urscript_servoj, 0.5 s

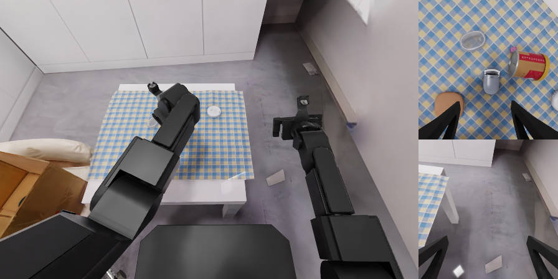R joints -5 7 0 -84 1 0 33, 605 -263 120, 84 -8 -54, 0 -99 14, 99. L joints 29 3 -25 64 7 69 -71, 615 157 111, 28 25 -93, 71 -70 2, 64. Torso joints 155. Base. Camera 220 25 647, 50 0 -87, 0 -100 0
servoj([-0.0936, 0.1304, 0.0019, -1.4715, 0.0091, 0.0085, 0.5739]) # right
rq_move(2) # right
servoj([0.5138, 0.0562, -0.4364, 1.1149, 0.1301, 1.2050, -1.2351]) # left
rq_move(91) # left
set_torso([0.155])
set_base([0.000, 0.000, 0.0000])

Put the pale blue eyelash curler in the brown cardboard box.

rq_move(0) # right
servoj([0.5564, 0.1254, -0.3946, 0.9779, 0.1791, 1.1976, -1.1275]) # left
rq_move(88) # left
